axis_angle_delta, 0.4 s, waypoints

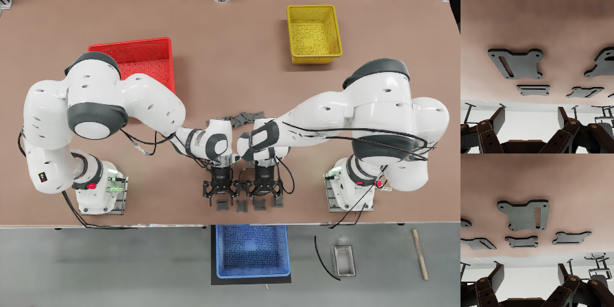R -125 -160 47, -82 -2 -58, 1 -100 1, 79. L -125 12 38, -81 0 -59, 1 -100 -3, 79. Camera -249 -21 1128, 30 0 -95, -1 -100 0

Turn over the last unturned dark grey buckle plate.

right position: -3.5 -7.9 1.0; rotation: 0.28 -0.92 -0.26 0.8; gripper: 7.9
left position: -0.5 -1.9 1.5; rotation: 0.02 -1.00 -0.03 25.8; gripper: 7.9
